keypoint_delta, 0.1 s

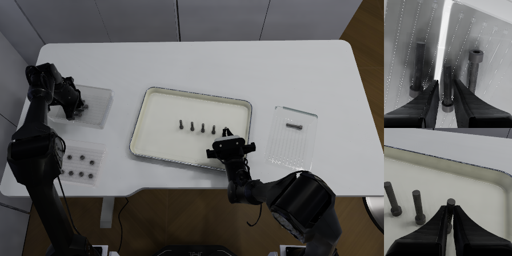R 91 825 380, -10 35 93, 99 -6 13, 6. L -405 851 498, 4 99 14, -15 -13 98, 15. Camera 869, -2 90 44, 100 2 0

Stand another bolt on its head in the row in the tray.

R498498501506498501494499499 L500500500501500496500499505
